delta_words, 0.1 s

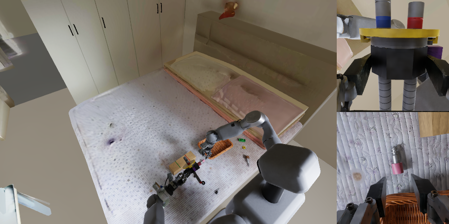R 321 1411 785, -5 100 -4, -55 0 84, 36. L 138 1032 491, 74 -39 55, 4 -79 -62, 64. Camera 1495, 0 73 69, 100 0 0

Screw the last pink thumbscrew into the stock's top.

R right 1 down 8 away 3 tipaway 0 open 1 L right 0 tipaway 0 close 20
